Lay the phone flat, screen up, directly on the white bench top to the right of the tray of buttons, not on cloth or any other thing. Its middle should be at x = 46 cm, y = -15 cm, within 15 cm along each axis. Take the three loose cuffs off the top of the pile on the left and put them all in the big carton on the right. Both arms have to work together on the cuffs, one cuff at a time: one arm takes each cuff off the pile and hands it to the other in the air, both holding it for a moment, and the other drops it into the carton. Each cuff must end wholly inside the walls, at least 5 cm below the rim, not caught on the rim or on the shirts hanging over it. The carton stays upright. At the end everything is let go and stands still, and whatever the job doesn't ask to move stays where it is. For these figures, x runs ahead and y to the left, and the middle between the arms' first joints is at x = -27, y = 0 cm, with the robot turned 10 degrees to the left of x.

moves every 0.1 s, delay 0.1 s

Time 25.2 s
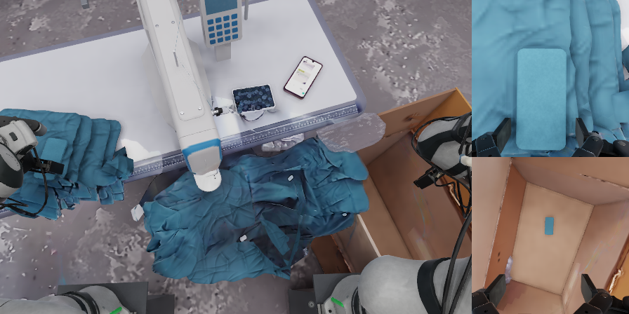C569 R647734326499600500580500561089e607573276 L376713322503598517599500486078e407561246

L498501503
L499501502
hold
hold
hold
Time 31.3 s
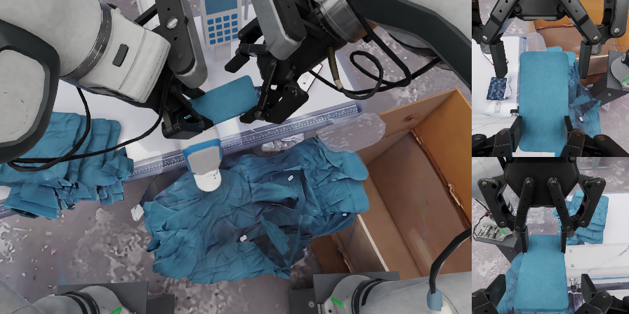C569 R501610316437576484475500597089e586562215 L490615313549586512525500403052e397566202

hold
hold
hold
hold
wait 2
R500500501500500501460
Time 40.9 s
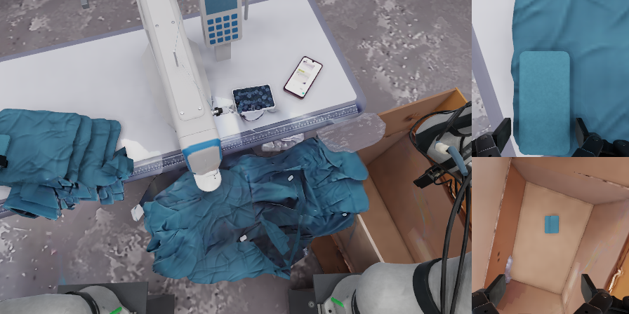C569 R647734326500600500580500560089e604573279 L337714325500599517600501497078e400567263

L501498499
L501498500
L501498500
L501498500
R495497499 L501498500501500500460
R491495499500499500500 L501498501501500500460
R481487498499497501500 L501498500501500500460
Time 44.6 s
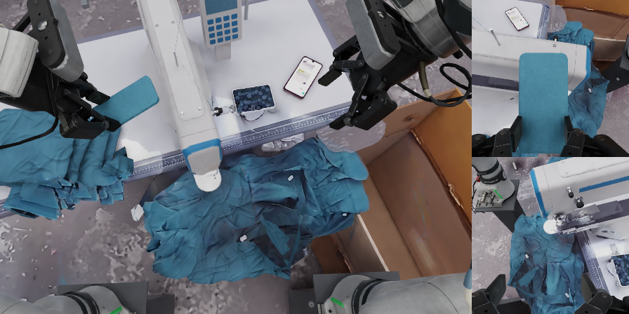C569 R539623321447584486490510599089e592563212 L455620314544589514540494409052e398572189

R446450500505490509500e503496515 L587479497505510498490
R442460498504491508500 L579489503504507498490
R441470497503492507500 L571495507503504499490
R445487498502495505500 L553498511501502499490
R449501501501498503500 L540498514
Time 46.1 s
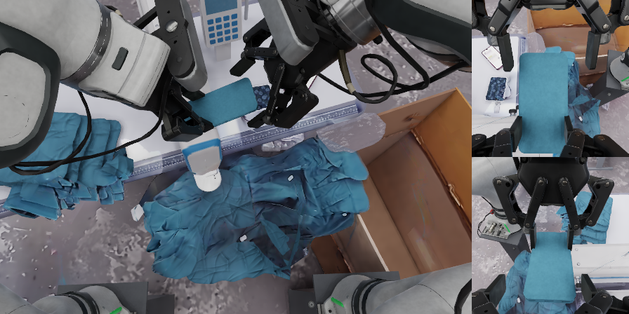C569 R503608314438576483473500596089e593562216 L491615313549586512525500403052e399567200

R494505509 L498500501
R496504507 L497500500
R498502504 L497500500
R500500502 L497500499
R501498501 L497500499
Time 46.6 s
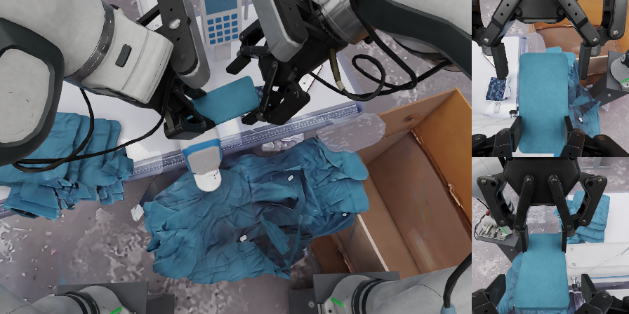C569 R501611316437576483475501597089e592562217 L491615313549586512525500403052e399566200

R501497501 L497500499
R501497500 L497500499
R501497500 L498500499
R501498499 L499500498
L499500498
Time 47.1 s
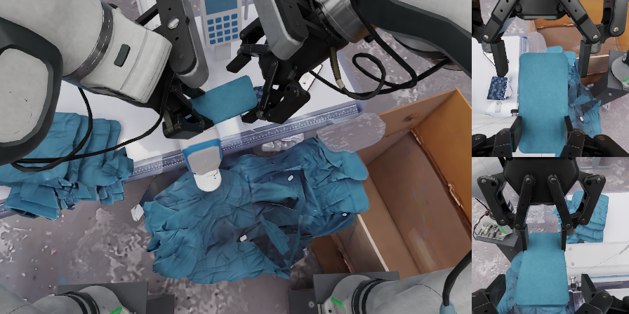C569 R501610316437576484475500597089e592562217 L490615314548587513525500403052e399566200

L499501498
R501500498 L499501498
R501500498 L499502499
L499502499
R501500498500500500460 L499502499
R501500498500500500460 L500502499
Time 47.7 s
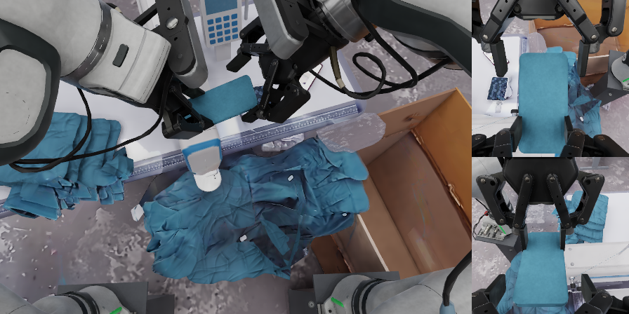C569 R501610316437576484475500597088e592562217 L490614313548587513525500403052e399566200

R501500498500500500460
R501500498500500500460
R501500498500500499460
R501501499500500499460
R501501500500500500460
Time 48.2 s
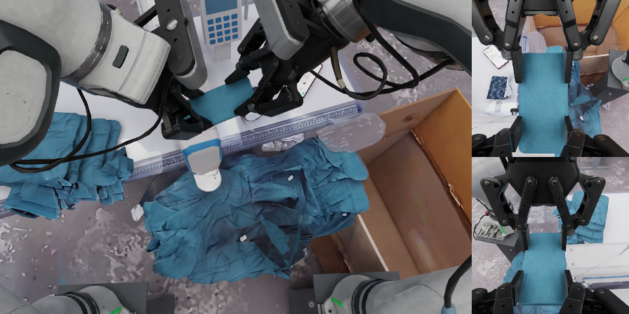C569 R501609316437576484475500597052e592562217 L490615313548587513525500403052e399566200

R501502500500500500460
R501502500500500500460
hold
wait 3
L501499499500500500538
L501499499500500500538
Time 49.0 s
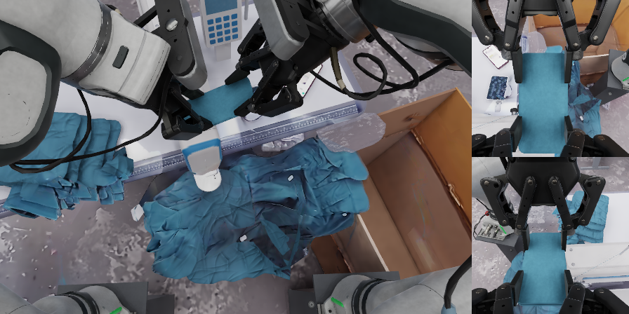C569 R501610316437576484475500597052e592562217 L490615313548587513525500403052e399566200

L501499499500500500538
L500499500500500500529
R506496502 L494496499500500500519
R513493504 L489493498499500500510
R533495509500501499490 L474482495
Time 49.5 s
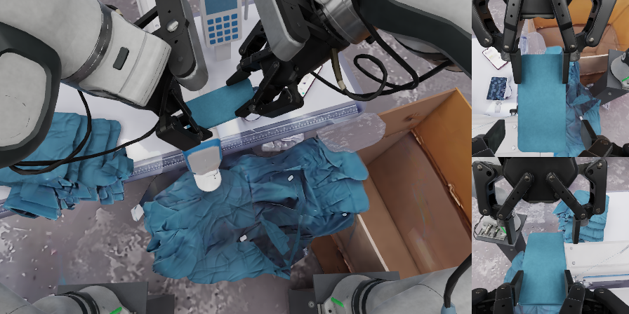C569 R502610316437576484475501597052e592562217 L490614313548587513525501403089e398567199

R551498512498502497490 L459473491
R567516515497504494490 L443461489
R575532516495506493490 L433454487
R575549514494507491490 L436457487
R573559511493508490490 L442463489
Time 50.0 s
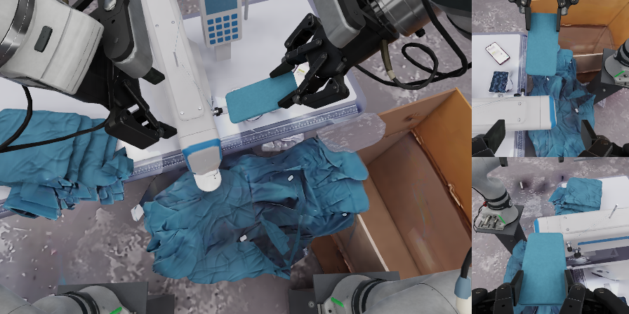C569 R522614322439578486483505598052e592562216 L477604309549586512526498403089e395570194

R570564508492509489490 L457475493
R568566509492510489490 L469484497
R568567511493512488490 L481492500500502503500
R568569513494513487490 L488497503500502503500
R568570514494514487490 L491500504500502503500
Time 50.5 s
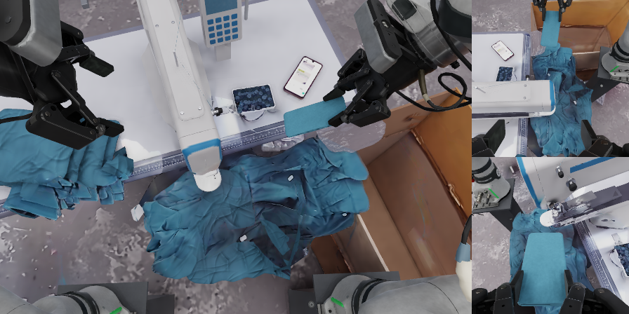C569 R548637325447584485499517599052e591562217 L465595305550586513527499404089e392574189

R567570513494514486490 L491501504500502503500
R568570512494515485490 L491501504500502503500
R568570512494516485490 L492500504500502503500
R569570511494518484490 L493500504
R569570510495518484490 L495499504
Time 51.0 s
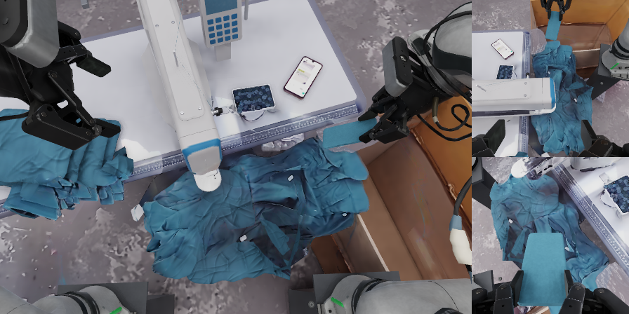C569 R574662327458590488522523595052e589560224 L463595305549586513526500403089e392574189

R570569509496519484490 L498499503
R571569508496518483490 L500500502
R572569506497518483490
R573568505498518483490
R574568503499518484490
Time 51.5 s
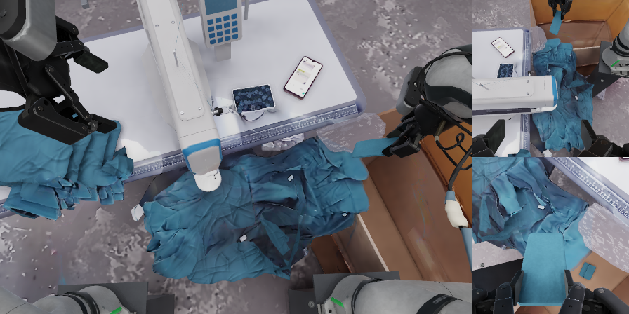C569 R599687329472596492548521585052e588559237 L462595306548587512525500403089e393573190

R574568502499518484490
R575568500499517485490
R576568499500516485490
R575568497500515486490
R573568496500514487490
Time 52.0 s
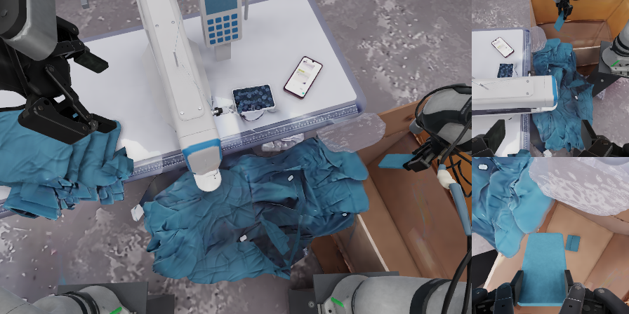C569 R628712327489599498571509570052e593563257 L462595306548587512525500403089e393573190

R561562497501511490490
R552557500501508492490
R536546505501505494490
R523536509501502495490
R513523512501500496490
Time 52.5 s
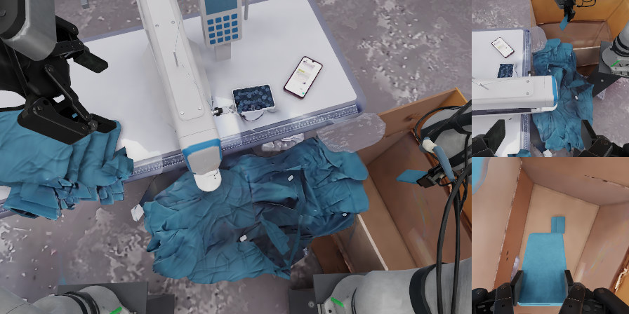C569 R644729322497600499580503560052e599569274 L462595306548587512525500403089e393573190

R507513513501499497490
R506506512
R505503512
R505502511
R505502510
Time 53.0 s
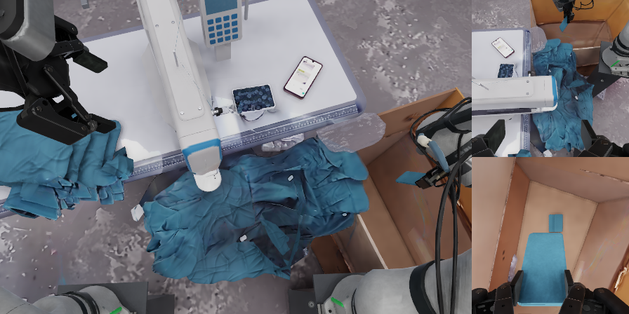C569 R646733323498600499580502560052e600573279 L462594306548587512525500403089e393573190

R504503508
R502503505
R501503503
hold
hold
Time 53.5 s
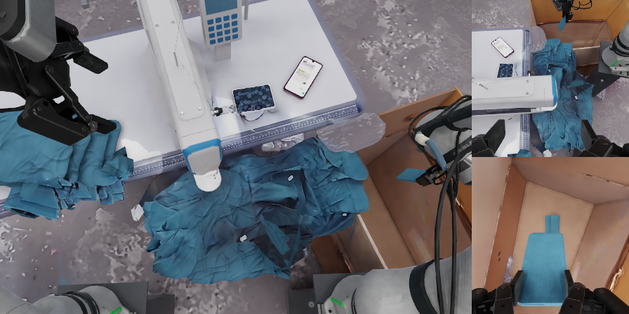C569 R647734326500600500580500560052e600574281 L462595306548587512525500403089e393573190

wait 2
R499498499
R499498499
R499498499
R499498499
R499498499
R499498499
R499498499500500500537
R499498499500500500537
R500498499500500500537
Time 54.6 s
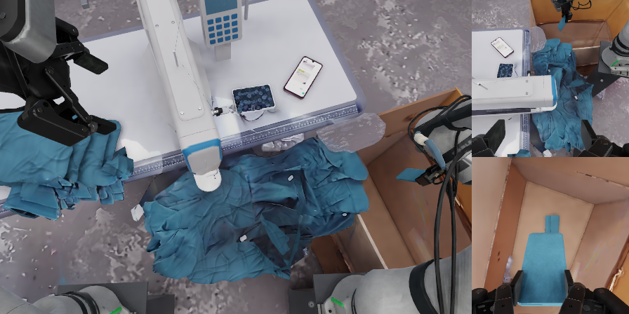C569 R647734326500600500579500561056e600574281 L462595306548587512525500403089e393573190

R500498499500500500529
R500493499500500500520
R500487499500500500511
R499471498
R497458497
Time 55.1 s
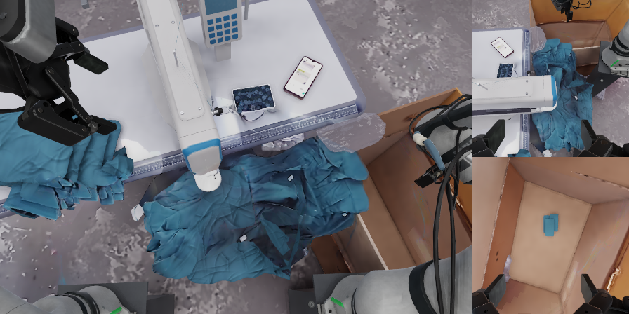C569 R648733326501600500579499561089e600573279 L462595306548587512525500403089e393573190

R494450496
R492447495
R491457493499501503500
R492468491499501502500
R493482491
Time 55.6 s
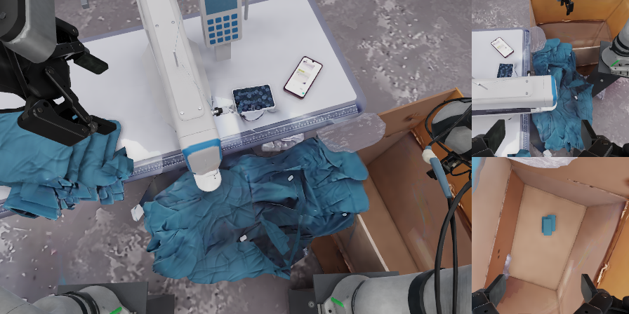C569 R648716328501600502579498561089e596566267 L462595306548587512525500403089e393573190

R495492491497501501500
R496498492496501501500
R497500493496501501500
R499500493496500500500
R499500494497500500500
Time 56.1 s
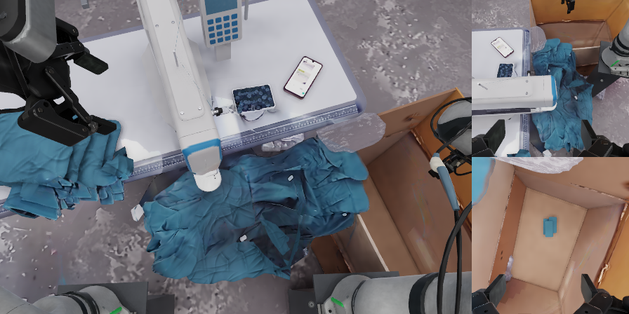C569 R647714327500600502579499561089e595564263 L462595306548587512525500403089e393573190

R500500495
R500499497
hold
hold
hold
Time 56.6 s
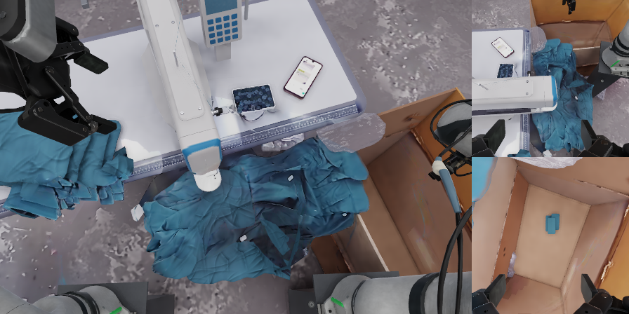C569 R647714325500600500579500561089e595564262 L463595306548587512525500403089e393573190

hold
hold
hold
hold
hold
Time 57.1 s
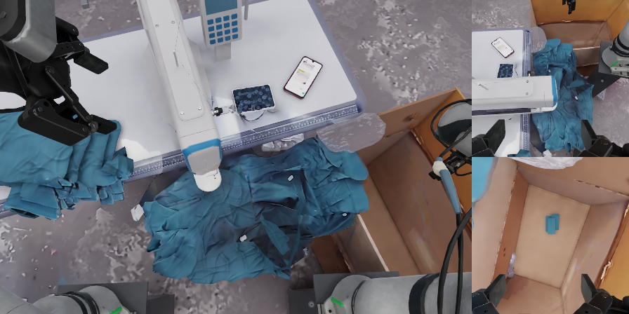C569 R647714326500600500579500561089e595564262 L463595306548587512525500403089e393573190

hold
hold
hold
hold
hold
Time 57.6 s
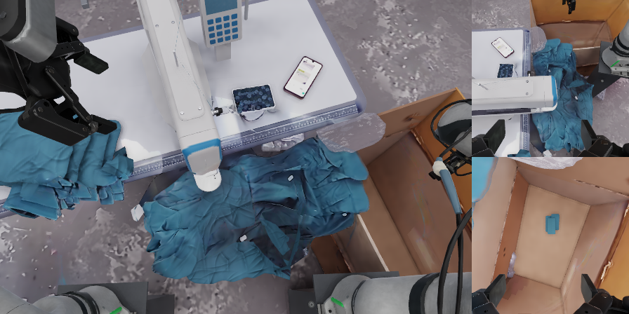C569 R647714326500600500579500561089e595564262 L463595306548587512525500403089e393573190

hold
hold
hold
hold
hold
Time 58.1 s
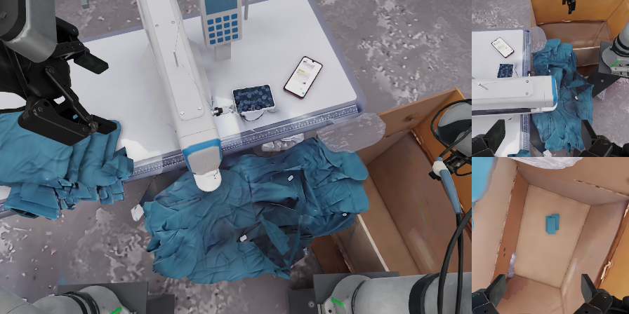C569 R647714326500600500579500561089e595564262 L463595306548587512525500403089e393573190

done
